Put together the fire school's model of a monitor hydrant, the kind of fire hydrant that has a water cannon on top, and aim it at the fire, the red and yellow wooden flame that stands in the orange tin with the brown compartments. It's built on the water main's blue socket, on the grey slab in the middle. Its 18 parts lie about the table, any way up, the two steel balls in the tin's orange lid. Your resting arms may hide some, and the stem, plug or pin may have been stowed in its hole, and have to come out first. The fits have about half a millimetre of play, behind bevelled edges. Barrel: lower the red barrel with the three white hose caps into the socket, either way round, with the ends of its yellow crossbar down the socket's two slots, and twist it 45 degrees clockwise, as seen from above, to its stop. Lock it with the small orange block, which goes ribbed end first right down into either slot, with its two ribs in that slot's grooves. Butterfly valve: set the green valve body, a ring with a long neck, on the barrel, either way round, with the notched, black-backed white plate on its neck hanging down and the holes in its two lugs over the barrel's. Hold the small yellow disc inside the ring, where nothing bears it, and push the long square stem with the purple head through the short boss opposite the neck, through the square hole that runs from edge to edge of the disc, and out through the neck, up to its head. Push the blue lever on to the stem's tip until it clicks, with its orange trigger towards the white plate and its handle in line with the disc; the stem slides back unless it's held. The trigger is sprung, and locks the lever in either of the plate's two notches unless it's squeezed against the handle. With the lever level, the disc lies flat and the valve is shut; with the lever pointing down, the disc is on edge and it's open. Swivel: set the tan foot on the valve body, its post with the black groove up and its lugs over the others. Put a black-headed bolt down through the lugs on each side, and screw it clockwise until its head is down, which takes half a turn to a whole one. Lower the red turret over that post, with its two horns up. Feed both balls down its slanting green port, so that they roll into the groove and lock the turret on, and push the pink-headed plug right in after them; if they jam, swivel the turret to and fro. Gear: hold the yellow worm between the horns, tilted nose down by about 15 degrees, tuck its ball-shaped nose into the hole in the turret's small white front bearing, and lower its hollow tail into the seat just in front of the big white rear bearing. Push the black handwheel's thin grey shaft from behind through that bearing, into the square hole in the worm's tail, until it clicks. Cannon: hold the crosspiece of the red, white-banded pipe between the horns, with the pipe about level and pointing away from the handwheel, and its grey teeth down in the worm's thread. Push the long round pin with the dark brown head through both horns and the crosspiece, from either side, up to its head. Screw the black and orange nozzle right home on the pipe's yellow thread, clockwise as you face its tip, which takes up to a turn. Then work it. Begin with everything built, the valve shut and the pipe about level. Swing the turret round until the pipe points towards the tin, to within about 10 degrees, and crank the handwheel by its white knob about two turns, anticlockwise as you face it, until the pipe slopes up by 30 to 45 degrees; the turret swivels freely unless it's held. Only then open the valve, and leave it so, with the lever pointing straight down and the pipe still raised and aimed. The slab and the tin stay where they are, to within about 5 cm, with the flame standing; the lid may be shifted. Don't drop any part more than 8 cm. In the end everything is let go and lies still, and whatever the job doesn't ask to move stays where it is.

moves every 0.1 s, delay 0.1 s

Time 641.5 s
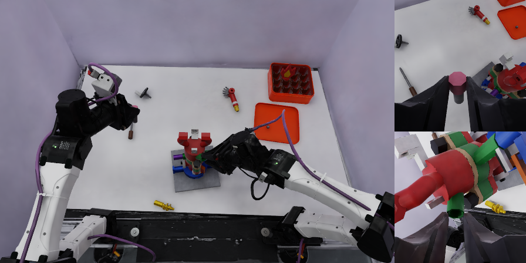C559 R509694342443564552547577457017 L457658365552532579585484450019

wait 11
R509497494499501498500
R518495487498501496500
R521487487499502496500
R520479489500503497500
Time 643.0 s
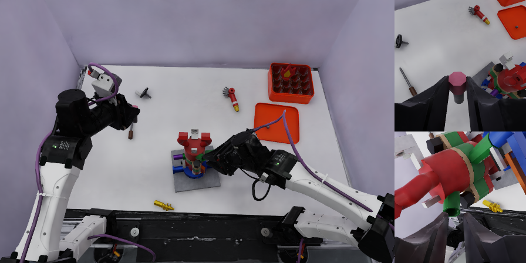C559 R511695341444565551548576456017 L457658365552532579585484450019

R525482502500505494512
R532490512499508489513
R540502521498509486510
R545509526497509483500
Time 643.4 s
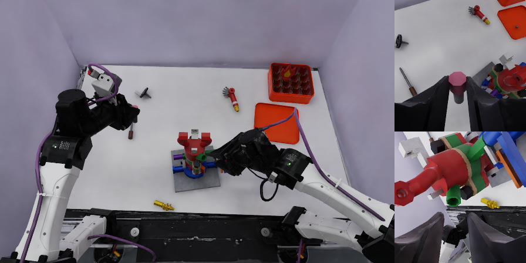C559 R516690340447567553549574454028 L457658365552532579585484450019

R543514526497507483500
R540515525496506483500
R537514525496504485500
R536512526496504485500
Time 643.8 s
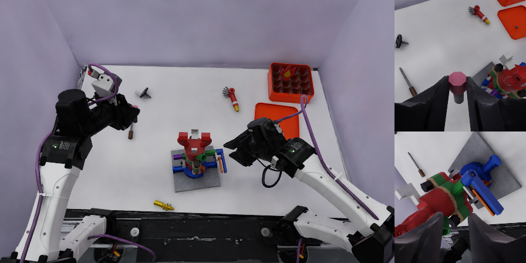C559 R530694350466576555553564445029 L457658365552532579585484450019

R526507518497502489500
R525507517497501490500
R526508520496501490500
R532511526495503489500
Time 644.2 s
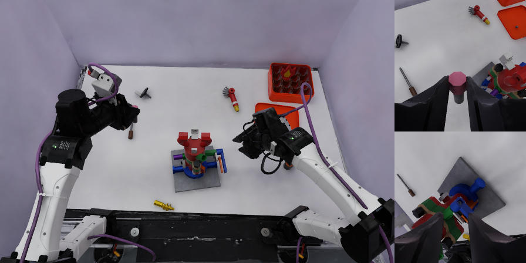C559 R538698357477581554557556440029 L457658365552532579585484450019

R525508520496502491500
R524509518496501491500
R525508520495501491500
R531510528494503490500
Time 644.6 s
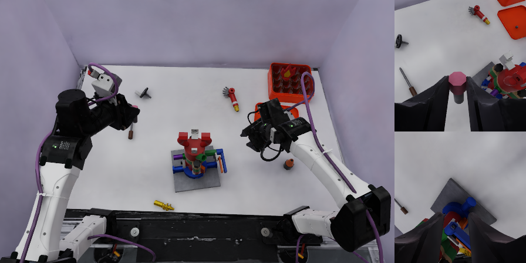C559 R545702364486585550558548434029 L457658365552532579585484450019

R526508521495502491500
R526510519495502491500
R527509520494502491500
R532512527493503490500
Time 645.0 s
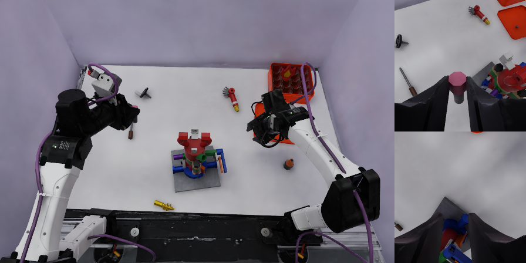C559 R552706372494589546558540430029 L457658365552532579585484450019

R527510521494503491500
R527512518493502491500
R528511518493502491500
R532513526492503491500
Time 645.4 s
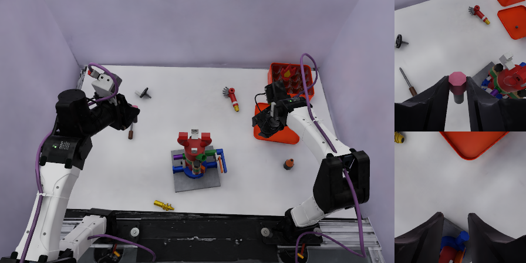C559 R559711379501591541558533425029 L457658365552532579585484450019

R528511518493503492500
R527513516492503492500
R527513516491502492500
R531515523490503492500
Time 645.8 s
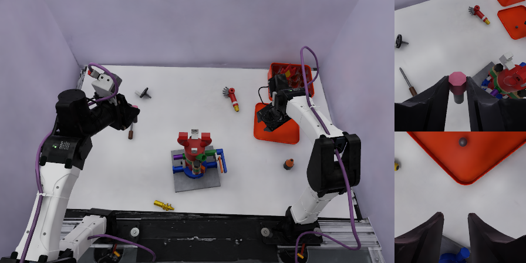C559 R566716387508593535557524421029 L457658365552532579585484450019

R527514515491503493500
R526515509490503494500
R521512505490502494500
R520510510491502495500
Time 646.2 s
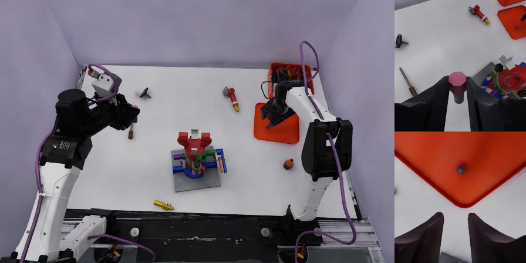C559 R572721394513595528555516418029 L457658365552532579585484450019

R519512508491502495500
R518509500492502496500
R515506497493501496500
R512504497494501496500
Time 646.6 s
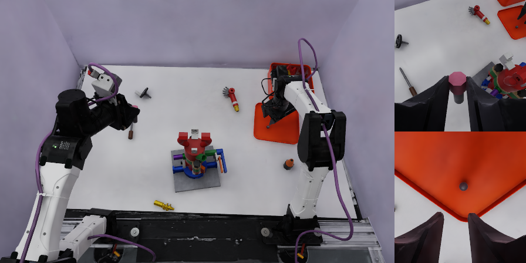C559 R575726399517596522553510416029 L457658365552532579585484450019

R511505498494501496500
R512507498494501496500
R512508497493501497500
R512507497494501497500
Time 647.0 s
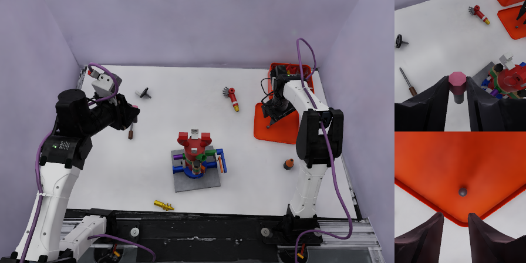C559 R576728400518596520553507416029 L457658365552532579585484450019

R511504497494501497500
R510502495495501497500
R509499495496501497500
R508498494496501498500
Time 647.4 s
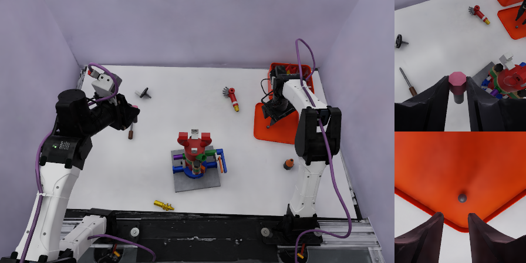C559 R577730401519597517553505415029 L457658365552532579585484450019

R508498494496500498500
R508498494496500498500
R507499495497500498500
R505500496
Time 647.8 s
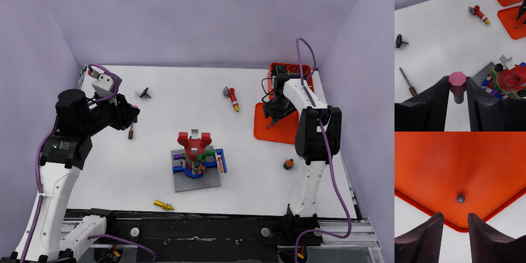C559 R578729401520597516552504415029 L457658365552532579585484450019

R502500497
hold
hold
hold
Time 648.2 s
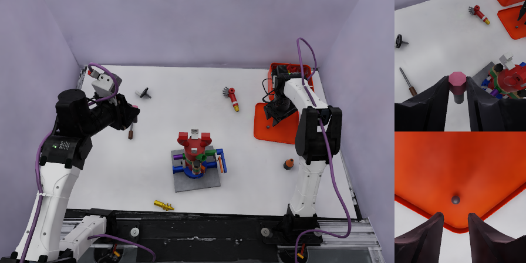C559 R579729399521597514552501415029 L457658365552532579585484450019

hold
R498507504502500500500
R497513506
R497514505
R498518503
R498519500
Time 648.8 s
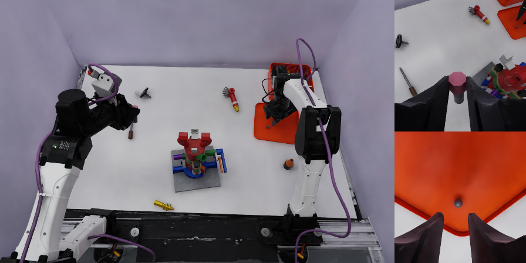C559 R579731401521597515553502415029 L457658365552532579585484450019

R498519498
R498517497
R498516497
R498515496
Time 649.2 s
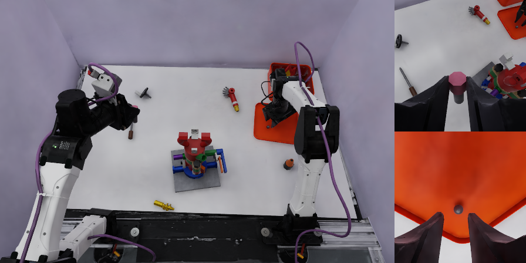C559 R579735401521597515553502415029 L457658365552532579585484450019

R498516495499501500500
R498516494
R498512496
R498510496
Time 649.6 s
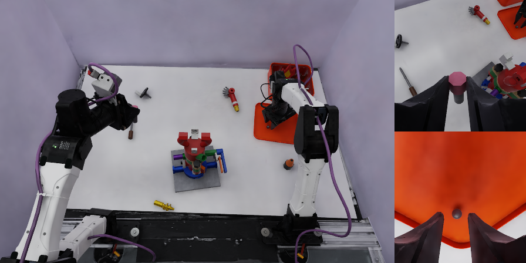C559 R579737400521597515553501415029 L457658365552532579585484450019

R498508497
R498507497
R497508496
R497506496
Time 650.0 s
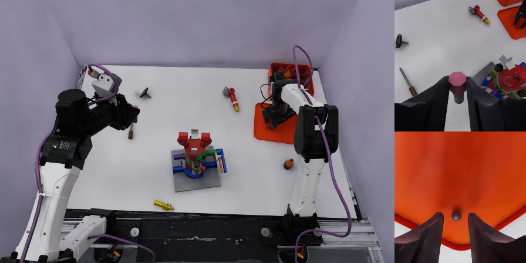C559 R579738400521597515553501415029 L457658365552532579585484450019

R497504498
R497501500
R498500501
hold
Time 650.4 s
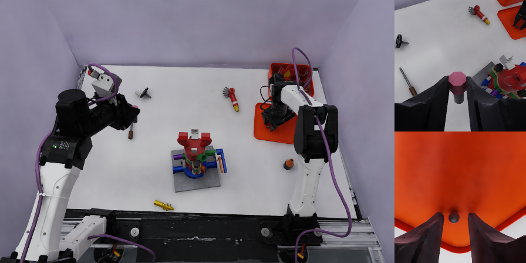C559 R579739399521597514552501415029 L457658365552532579585484450019

hold
R500500499499499500471
R500500499499499500471
R500500499499499500481
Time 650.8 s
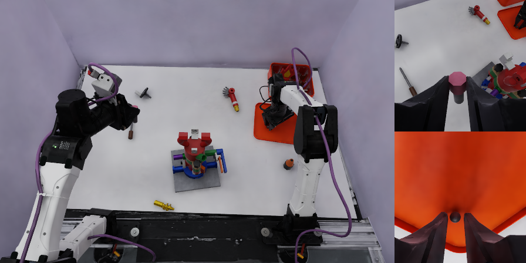C559 R578739399521597514552501415016 L457658365552532579585484450019

R500500499499499500488
R500500499499499500488
R500500499499499500488
R500491499
R500482499
R500469500
R499456502
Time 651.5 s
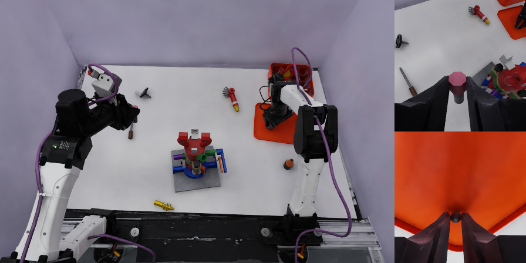C559 R578739399522597513552500414013 L457658365552532579585484450019

R499461503
R499470501
R500480498
R500483499
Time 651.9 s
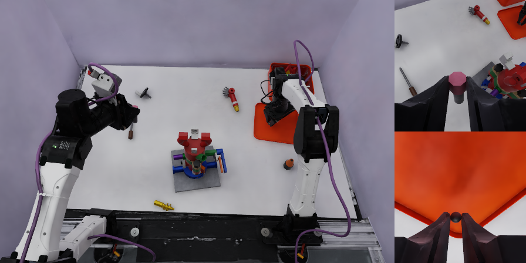C559 R578733399522597512552499415013 L457658365552532579585484450019

R500482502504499501490
R500483504504499501490
R500484505504500501490
R500489504503500501490
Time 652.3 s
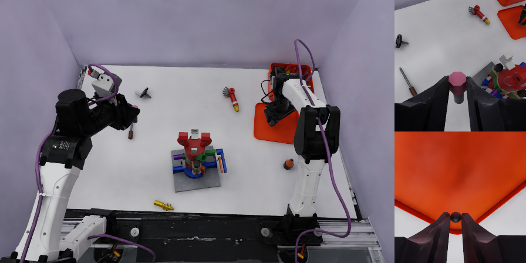C559 R578730398522597512552499415013 L457658365552532579585484450019

R500496503
hold
R500503500
R500503500
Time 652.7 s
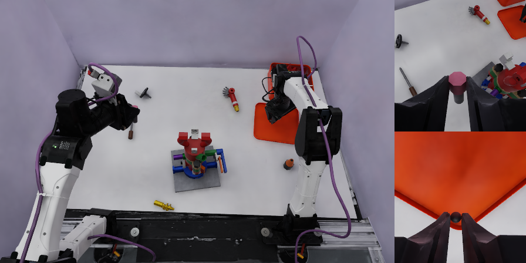C559 R578728399521597514553501415013 L457658365552532579585484450019

R500503500
R500503500
R500502500
R500503500
R500502500
R500502500
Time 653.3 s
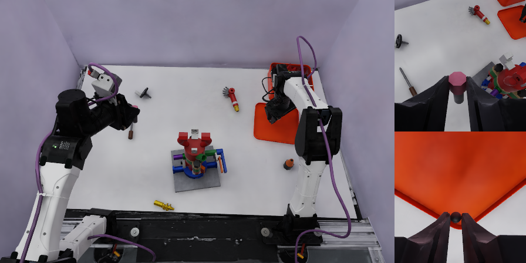C559 R578728399521597514553501415013 L457658365552532579585484450019

R500502499
R496493495503499501490
R492483491506498502490
R482473479509496504490
R473462472514494506490
R466461471516493507490
R463466473516494507490
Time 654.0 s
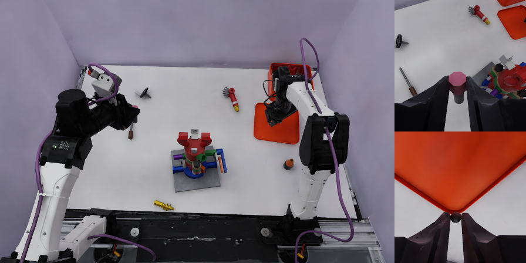C559 R575721392517596520555508417013 L457658365552532579585484450019

R466475477514495507490
R467483476511496508490
R467485475510497509490
R467483475511497510490
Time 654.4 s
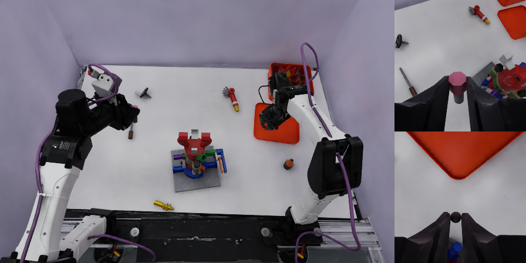C559 R565712382509594533560521423013 L457658365552532579585484450019

R466481475511497510490
R466481475511497511490
R466483475510497511490
R465485474509497512490
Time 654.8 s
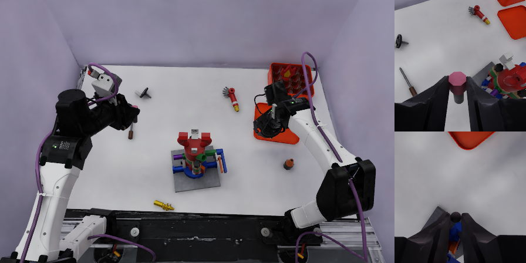C559 R556705373499590543562534429013 L457658365552532579585484450019

R464486473508497512490
R464486474508497512490
R464487474507497513490
R465487474507497513490
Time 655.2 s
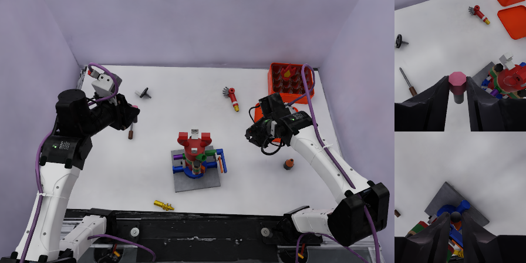C559 R548700365489587549563544436013 L457658365552532579585484450019

R465488474506497514490
R464488474505497514490
R463488474505497515490
R462488475505497515490
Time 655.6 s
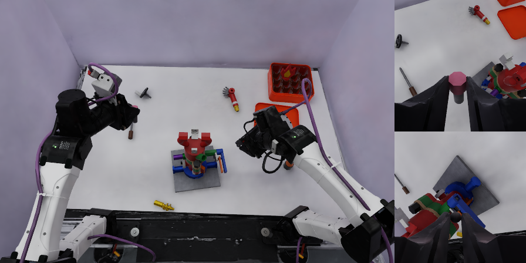C559 R537695354475581553561556444013 L457658365552532579585484450019

R461489476504496516490
R462489478504496516490
R465491483504497515490
R467491488503498515490
